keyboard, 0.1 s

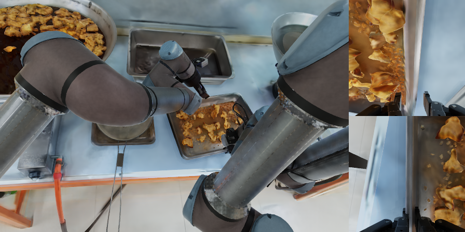R 358 797 413, -3 99 13, -28 -13 95, 12. L 265 748 666, 65 76 9, -29 14 95, 38. Camera 829, 14 81 57, 99 -17 0

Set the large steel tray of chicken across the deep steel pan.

R> x12 L> f9 s2
